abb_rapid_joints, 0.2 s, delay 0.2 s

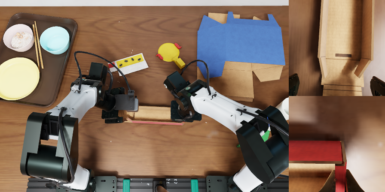R joints 36 103 59 -47 1 38, 243 -85 33, -1 -1 -100, -6 -100 1, 9. L joints -9 97 50 -38 30 83, 267 128 46, 0 -49 -87, -100 4 -2, 76. Camera 18 52 908, 33 1 -94, 0 -100 -1
T_ROB_R: MoveAbsJ [36.3,102.6,58.9,-46.9,0.6,38.1], vmax, fine, tool0;
T_ROB_R: g_MoveTo 8.6;
T_ROB_L: MoveAbsJ [-8.9,97.4,50.0,-38.1,30.0,83.2], vmax, fine, tool0;
T_ROB_L: g_MoveTo 75.9;

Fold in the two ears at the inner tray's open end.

T_ROB_R: g_MoveTo 0.0;
T_ROB_L: MoveAbsJ [-9.8,98.1,47.8,-36.5,30.2,82.2], vmax, fine, tool0;
